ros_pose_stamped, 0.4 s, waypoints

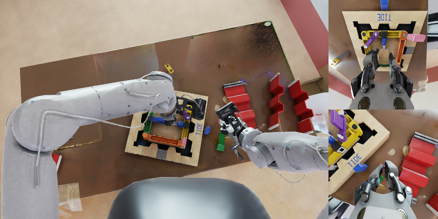R 435 -209 55, 58 40 -71, 58 -82 1, 6. L 414 -15 134, -4 -25 -97, -99 15 0, 25. Camera 190 16 1005, 28 1 -96, 4 -100 0
right_pose: {position: {x: 0.4349, y: -0.2089, z: 0.0550}, orientation: {x: -0.879, y: -0.283, z: -0.367, w: 0.112}}
right_gripper: {position: 0.0056}
left_pose: {position: {x: 0.4141, y: -0.0150, z: 0.1343}, orientation: {x: 0.646, y: -0.753, z: 0.083, w: 0.097}}
left_gripper: {position: 0.0252}

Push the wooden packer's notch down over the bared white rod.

right_pose: {position: {x: 0.4352, y: -0.2082, z: 0.0519}, orientation: {x: -0.880, y: -0.282, z: -0.364, w: 0.113}}
right_gripper: {position: 0.0030}
left_pose: {position: {x: 0.4141, y: -0.0158, z: 0.1289}, orientation: {x: 0.646, y: -0.753, z: 0.092, w: 0.092}}
left_gripper: {position: 0.0220}
